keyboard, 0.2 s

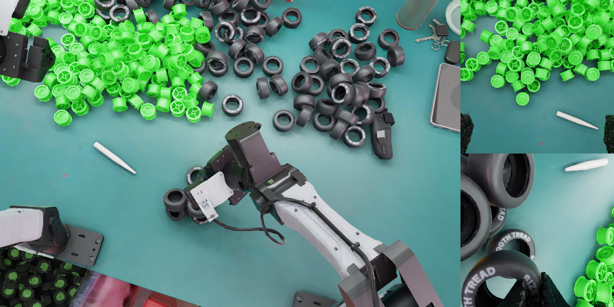R -50 860 219, -64 73 23, -44 -59 68, 12. L -343 637 368, 12 89 45, 96 0 -27, 94. Camera 936, 0 96 29, 100 0 0

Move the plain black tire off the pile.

R> d3 r37 s8 k3 e2 l3 x12
